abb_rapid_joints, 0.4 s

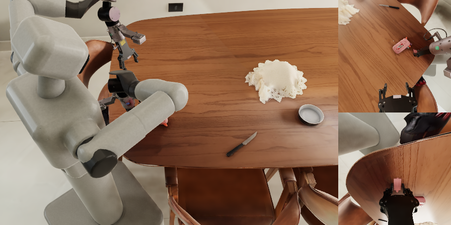R joints 86 -7 -120 -90 19 50 53, 286 68 14, 12 -11 -99, 68 73 0, 32. L joints -112 67 126 -100 -44 32 -54, 404 264 157, 8 -33 -94, -97 -25 0, 70. Camera -85 -644 1162, 37 46 -81, 78 -62 0
T_ROB_R: MoveAbsJ [86.0,-7.2,-119.9,-90.1,18.6,49.6,53.3], vmax, fine, tool0;
T_ROB_R: g_MoveTo 31.6;
T_ROB_L: MoveAbsJ [-112.2,67.3,126.2,-100.5,-43.6,32.2,-53.8], vmax, fine, tool0;
T_ROB_L: g_MoveTo 69.9;

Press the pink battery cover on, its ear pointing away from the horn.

T_ROB_R: MoveAbsJ [85.9,-7.1,-119.8,-90.1,18.1,49.6,53.5], vmax, fine, tool0;
T_ROB_R: g_MoveTo 30.9;
T_ROB_L: g_MoveTo 70.6;
